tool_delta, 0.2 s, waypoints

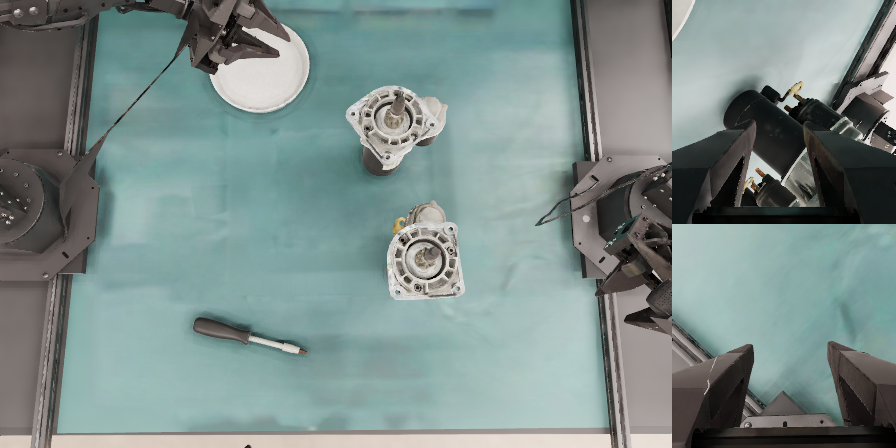R 340 598 22, -30 91 -29, -70 -1 71, 39. L -72 653 387, 79 61 0, 57 -74 35, 25. Camera 799, 2 98 19, 100 -2 0

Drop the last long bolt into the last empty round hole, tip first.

R500500500500500500501 L534464487506522452494
